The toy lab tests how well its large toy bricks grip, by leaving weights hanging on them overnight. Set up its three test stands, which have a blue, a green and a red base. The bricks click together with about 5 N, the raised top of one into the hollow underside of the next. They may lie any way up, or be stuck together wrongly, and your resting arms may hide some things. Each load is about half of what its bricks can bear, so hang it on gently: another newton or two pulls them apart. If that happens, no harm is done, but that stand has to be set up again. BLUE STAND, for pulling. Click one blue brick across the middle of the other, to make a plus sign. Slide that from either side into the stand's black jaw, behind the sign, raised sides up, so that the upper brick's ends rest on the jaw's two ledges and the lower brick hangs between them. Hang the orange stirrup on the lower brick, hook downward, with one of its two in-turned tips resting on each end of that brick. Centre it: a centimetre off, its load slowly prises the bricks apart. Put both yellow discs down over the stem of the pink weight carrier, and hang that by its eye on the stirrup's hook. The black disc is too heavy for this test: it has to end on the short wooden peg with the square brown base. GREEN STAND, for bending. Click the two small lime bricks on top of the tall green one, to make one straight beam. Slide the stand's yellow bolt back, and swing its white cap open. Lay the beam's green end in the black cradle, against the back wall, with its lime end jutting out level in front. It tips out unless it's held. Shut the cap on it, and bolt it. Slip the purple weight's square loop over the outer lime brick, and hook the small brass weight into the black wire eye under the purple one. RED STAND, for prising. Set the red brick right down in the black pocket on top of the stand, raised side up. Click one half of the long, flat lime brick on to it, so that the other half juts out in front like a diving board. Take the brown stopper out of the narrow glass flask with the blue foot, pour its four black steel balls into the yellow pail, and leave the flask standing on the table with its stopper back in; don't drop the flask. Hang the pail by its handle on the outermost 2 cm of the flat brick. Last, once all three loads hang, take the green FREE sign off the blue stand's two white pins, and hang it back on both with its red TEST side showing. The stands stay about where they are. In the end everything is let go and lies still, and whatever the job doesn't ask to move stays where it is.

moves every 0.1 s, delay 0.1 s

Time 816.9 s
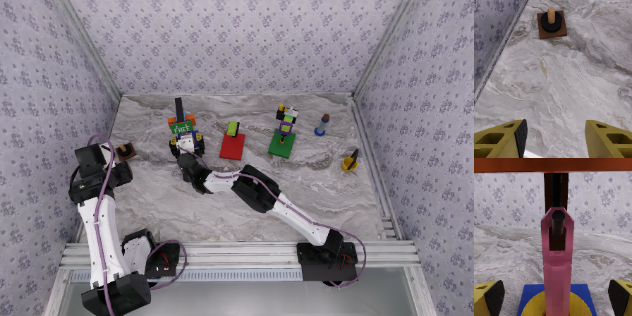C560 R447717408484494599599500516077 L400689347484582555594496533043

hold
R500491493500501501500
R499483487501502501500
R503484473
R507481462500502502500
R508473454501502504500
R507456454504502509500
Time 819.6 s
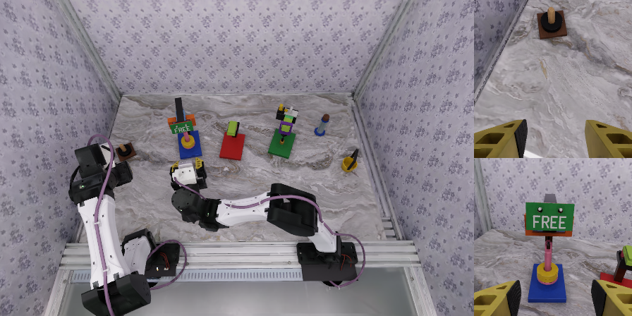C560 R461685363487496599599494512051 L400689347484582555594496533043

R542473524499505501500
R542472523499504502500
R530475514499502502500
R530477514499502502500
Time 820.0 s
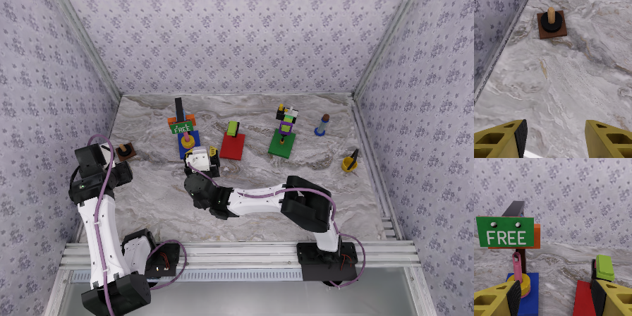C560 R472680371494497600600493506051 L400689347484582555594496533043

R533480514499502502500
R541481518498503501500
R534480514499503503500
R534479512499502503500
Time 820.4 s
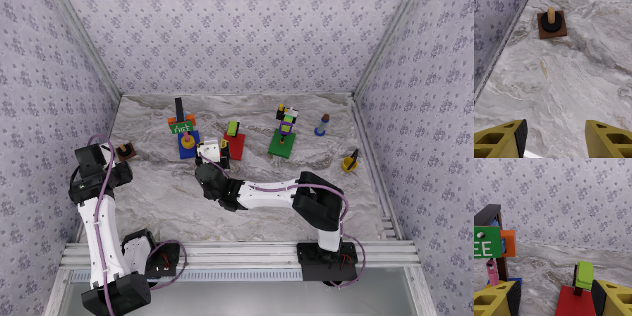C560 R480679377497498600600491503051 L400689347484582555594496533043

R536481510499502503500
R543483513499503502500
R535482510499503503500
R535483508499502503500
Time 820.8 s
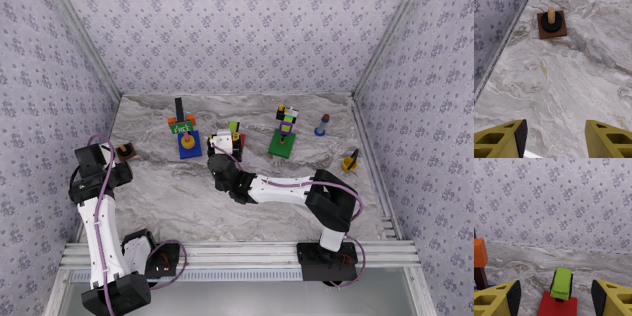C560 R493676383502500600600491498051 L400689347484582555594496533043

R537485506499502502500
R545486507499503502500
R536485506500503503500
R536485504500503503500
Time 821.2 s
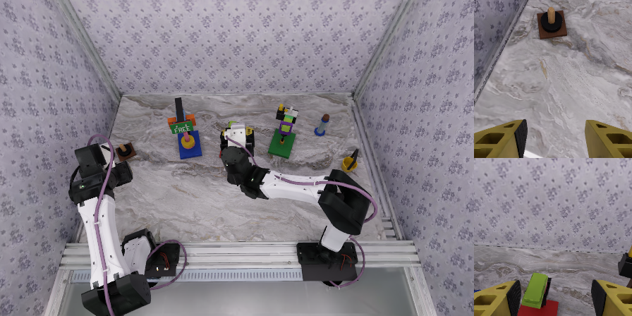C560 R502675386505501600599491496051 L400689347484582555594496533043

R537488502499502502500
R546490503498503502500
R537488502499503502500
R536488499500503503500
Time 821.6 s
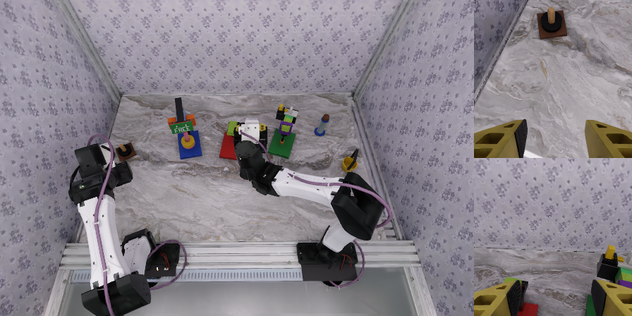C560 R515674389510502600599490491051 L400689347484582555594496533043

R538492497499502502500
R543495498498503502500
R548492497499504503500
R546493495499504503500
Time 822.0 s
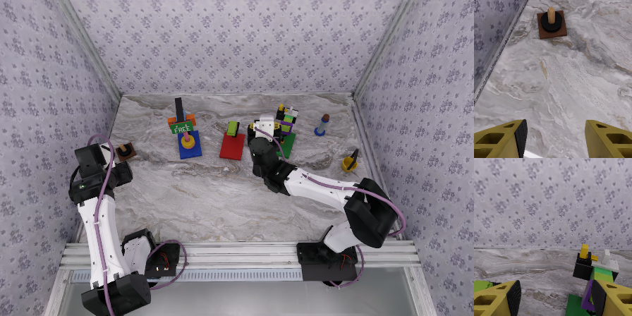C560 R527674390514504599599490487051 L400689347484582555594496533043

R546497492499504503500
R546499492499504503500
R545500490499504503500
R544501489499504503500
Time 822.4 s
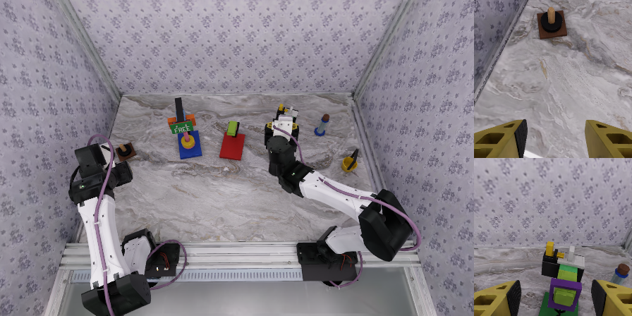C560 R540675389519506598598490482051 L400689347484582555594496533043

R542502487499504503500
R541503485499504503500
R540505484499504503500
R539506483499504503500
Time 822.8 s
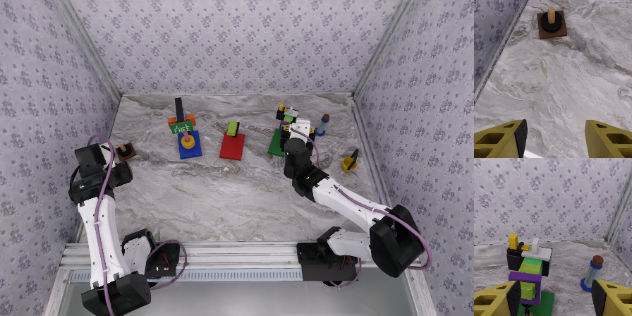C560 R555678386525508596596489476051 L400689347484582555594496533043

R537508482499504503500
R535509481499504503500
R533510480499504504500
R532511480499504504500
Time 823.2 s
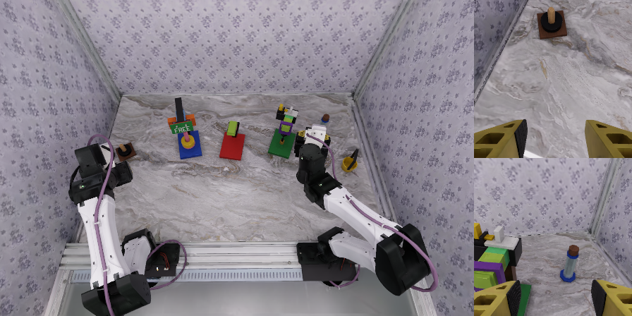C560 R567682382531510595595489470051 L400689347484582555594496533043

R532513481499504504500
R531515481499504504500
R526515488499504504500
R521513494501503504500
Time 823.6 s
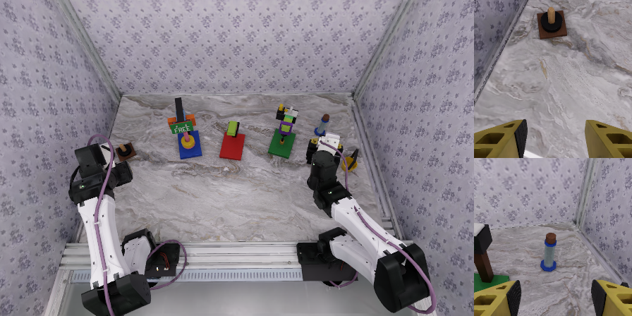C560 R578687377537513592593490465051 L400689347484582555594496533043

R515512501501502504500
R513510505503502504500
R508496514507501505500
R505484521511501505500
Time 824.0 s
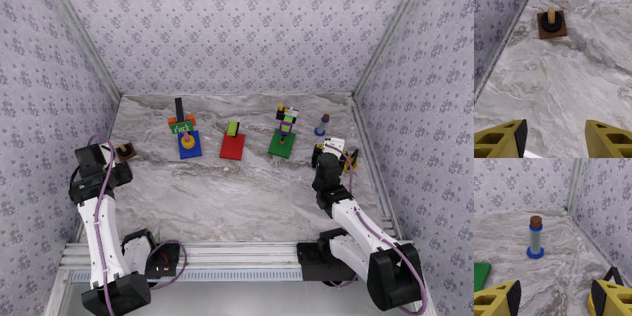C560 R583696378540520590592488462051 L400689347484582555594496533043

R502482527512501505500
R500482531513501505500
R499482536514500504500
R498482538515500504500
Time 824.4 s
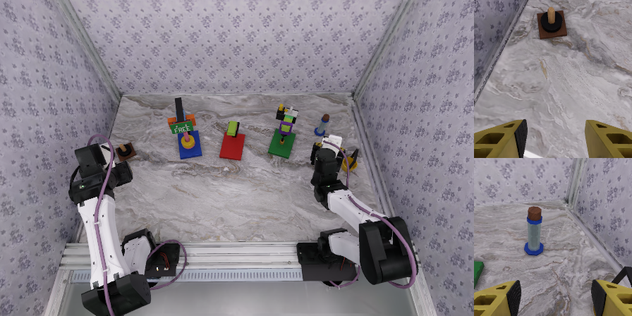C560 R584702384540523589591487462051 L400689347484582555594496533043

R498484539515500504500
R498486540516500504500
R499489538516500504500
R500492537516500503500
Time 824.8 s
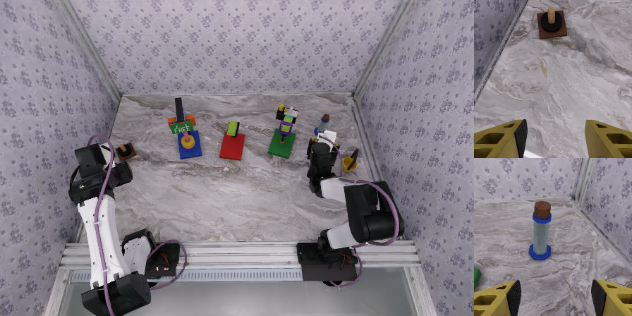C560 R584711395540523589592488462051 L400689347484582555594496533043

R500493534515500503500
R501494532515501503500
R501495529514501503500
R502494525513501503500
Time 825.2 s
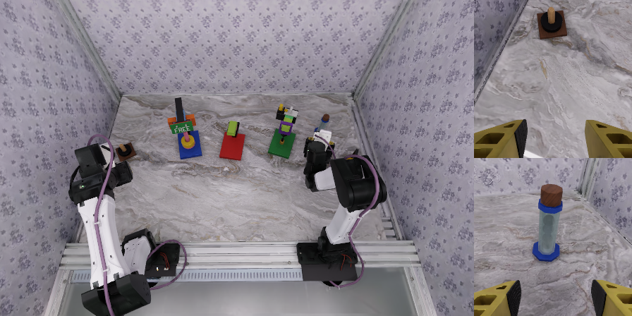C560 R584720402540523589592488462051 L400689347484582555594496533043

R502488520513500503500
R503485518512500503500
R503484518511500502500
R503486518510501502500
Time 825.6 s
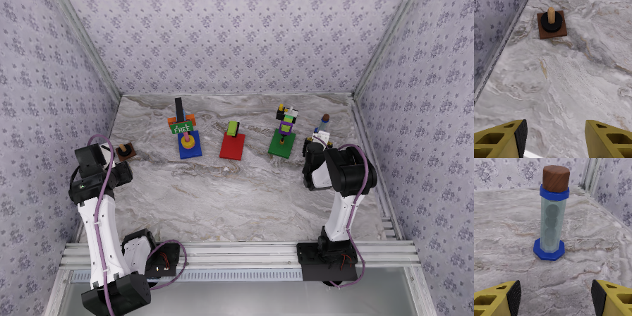C560 R585726405540522589592490461051 L400689347484582555594496533043

R501484514509501502500
R502483513508501502500
R503482514508501502500
R504484515507501502500
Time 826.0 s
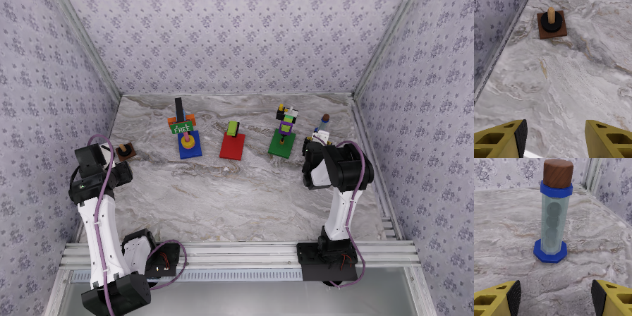C560 R586727408540521589592491461051 L400689347484582555594496533043

R504487514506500502500
R504488513505500502500
R503488512505500502500
R502487511505500502500
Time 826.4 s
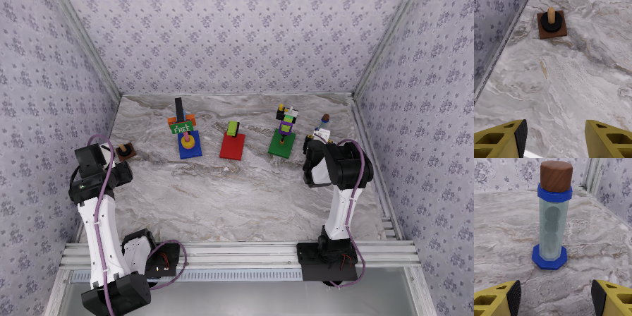C560 R587728410540521589592491461051 L400689347484582555594496533043

R501488509505500502500
R501488507504501501500
R501488507504501501500
R501487507504501501500
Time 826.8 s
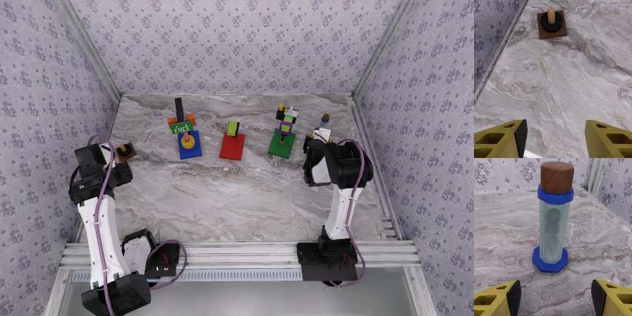C560 R587728411540521589592492461051 L400689347484582555594496533043

R501487507504501501500
R501488506504501501500
R501488506504501501500
R501488506504501501500
R501488506504501502500
R500488506504501502500
R500490505504501501500
R501491504503501501500
R500491504503500501500
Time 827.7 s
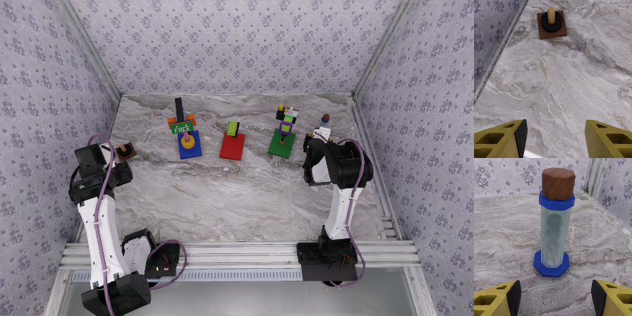C560 R587727412540520590592492461051 L400689347484582555594496533043

R500491504503500501500
R500491504503501501500
R501491503503501501500
R501491503503501501500
R500491504503500501500
R500491504503500501500
R500491504503501501500
R501491503503501501500
R501491503503501501500
R500491504503500501500
R500491504503500501500
R500491504503501501500
R501491503503501501500
R501491503503501501500
R500491504503500501500
R500491504503500501500
R500491504503501501500
R501491503503501501500
R501491503503501501500
R500491504503500501500
R500491504503500501500
R500491504503501501500
R501491503503501501500
R501491503503501501500
R500491504503500501500
R500491504503500501500
R500491504503501501500
R501491503503501501500
R501491503503501501500
R500491503503500501500
R500491504503500501500
R500491504503501501500
R501491503503501501500
R501491503503501501500
R500491504503500501500
R500491504503500501500
R500491504503501501500
R501491503503501501500
R501491503503501501500
R500491503503500501500
R500491504503500501500
R500491503503501501500
R501491503503501501500
R501491503503501501500
R500491504503500501500
R500491504503500501500
R500491503503501501500
R501491503503501501500
R501491503503501501500
R500491503503500501500
R500491504503500501500
R500491503503501501500
R501491503503501501500
R501491503503501501500
R500491504503500501500
R500491504503500501500
R500491504503501501500
R501491503503501501500
R501491503503501501500
R500491504503500501500
R500491504503500501500
R500493503
R501497501501500500500
R501500500500500500500
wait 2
R501497500
R501497500
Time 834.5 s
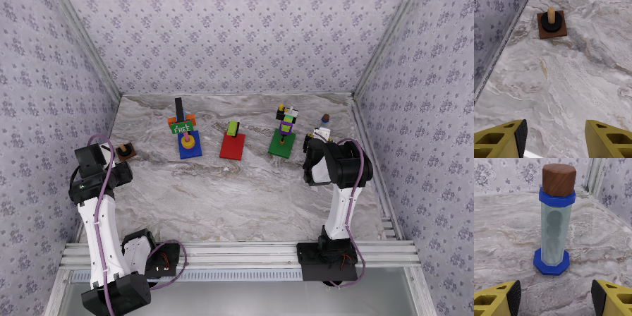C560 R587728411540520590592492461051 L400689347484582555594496533043

R501497500
R501497500
R501497500
R501497500
R500497500
R500497500
R500497500
R500497500
R500497500
R500497500
R500497500
R500497500
R500497500
R500497500
R500497500
R500497500
R500497500
R500497500
R500497500
R500498500
R500498500
R500498500
R502497507502501502500
R504497513503501503500
R505496518504501504500
R504498517503501504500
R502504514501500503500
R501511511499500503500
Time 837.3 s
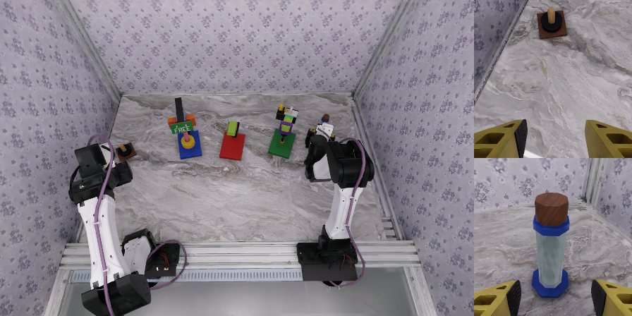C560 R589723416540516590591497460051 L400689347484582555594496533043

R502513512498500503500
R502515512498500503500
R502515512498500503500
R502516511497500503500
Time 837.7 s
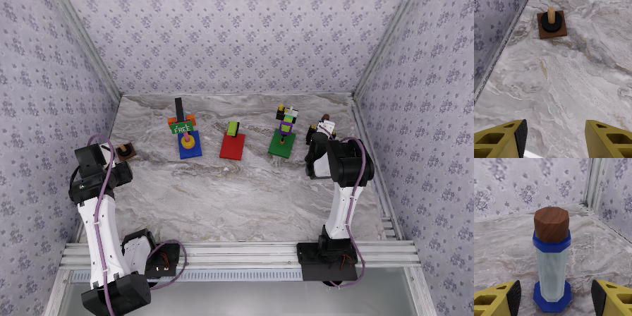C560 R590722419540514590591499459051 L400689347484582555594496533043

R501516508497500503500
R500516505497500502500
R499518503496500502500
R499518503496500501500
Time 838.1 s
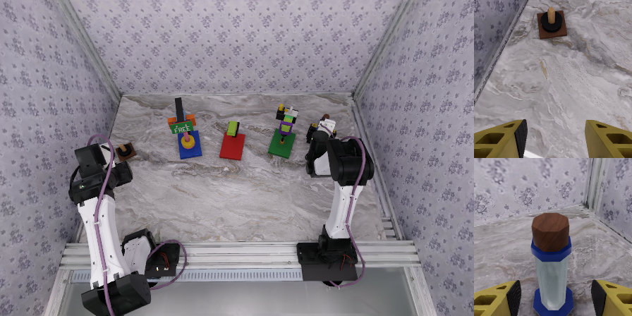C560 R590722420540514590591500459051 L400689347484582555594496533043

R499517503496500501500
R499516503496500501500
R499516503496500501500
R499516503496500501500
R499516504497500501500
R499516504497500501500
R499514502497500501500
R499509502
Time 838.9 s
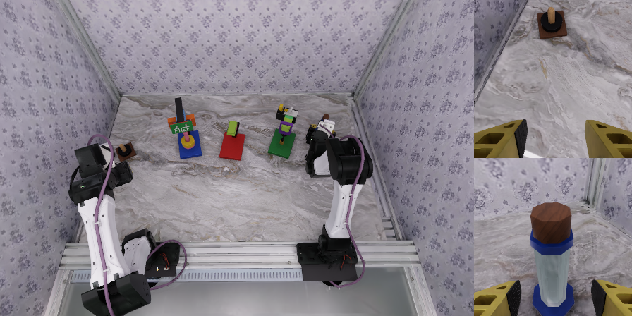C560 R590724420540516590591500459051 L400689347484582555594496533043

R499508502
R499508502
R499508502
R499508502
R499508502
R499506501
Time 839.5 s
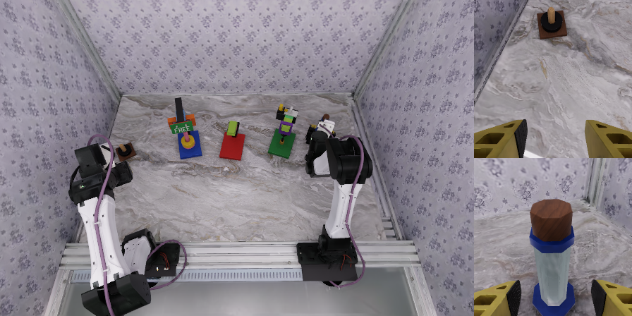C560 R590725421540517590591500459051 L400689347484582555594496533043

R499504500
hold
hold
R501502506
R503503510
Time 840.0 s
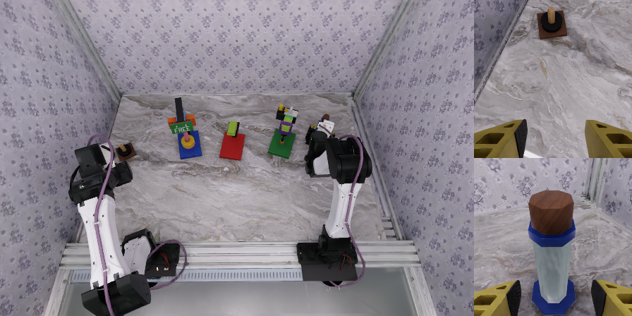C560 R590726421540517590591500459051 L400689347484582555594496533043

R504504513
R505504508
R504504506
R504504505
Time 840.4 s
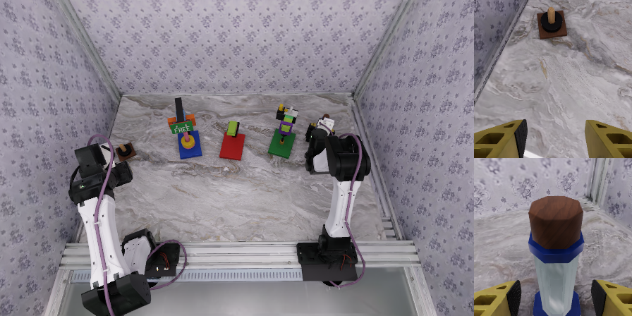C560 R591727424540517590591500459051 L400689347484582555594496533043

R504503507499500501500
R505504508
R505504508
R503504505
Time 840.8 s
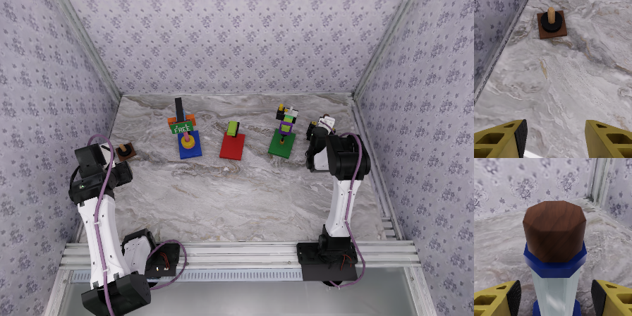C560 R592727427540517590591501459051 L400689347484582555594496533043

R502504502
R501503500499500500463
R501502500500501500463
R501502500500501500482
